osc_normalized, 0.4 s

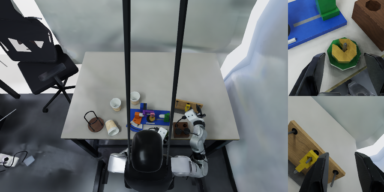R 331 -260 194, 98 2 -18, 14 -71 69, 31. L 221 -94 37, 68 -38 -63, -49 -87 0, 53. Camera -117 3 1061, 51 3 -86, 3 -100 -2

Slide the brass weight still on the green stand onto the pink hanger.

[0.000, 0.000, 0.000, 0.000, 0.000, 0.000, 0.23, 0.056, -0.028, -0.050, 0.000, 0.000, 0.000, -0.31]
